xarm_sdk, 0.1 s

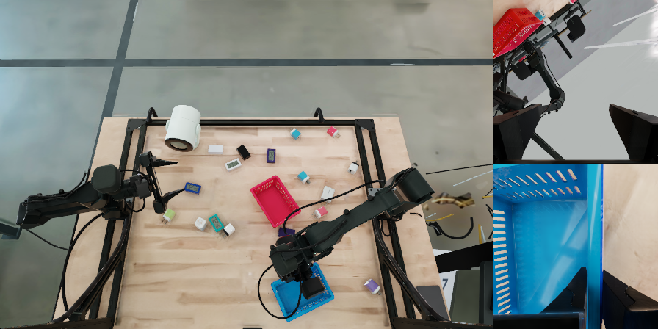R -217 -127 62, -36 12 -92, 87 39 -29, 5. L 54 228 202, 24 -97 4, 79 22 58, 80. Camera -292 21 1027, 43 0 -91, 0 -100 0
right.set_servo_cartesian([-217.1, -127.1, 61.8, -162.3, -14.2, 109.7])
right.set_gripper_position(54)
left.set_servo_cartesian([54.4, 227.9, 201.8, 86.1, 54.8, 10.8])
left.set_gripper_position(850)

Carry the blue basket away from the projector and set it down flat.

right.set_servo_cartesian([-217.2, -127.3, 48.9, -162.4, -13.9, 109.7])
right.set_gripper_position(0)
left.set_servo_cartesian([54.4, 227.9, 201.7, 86.1, 54.8, 10.8])
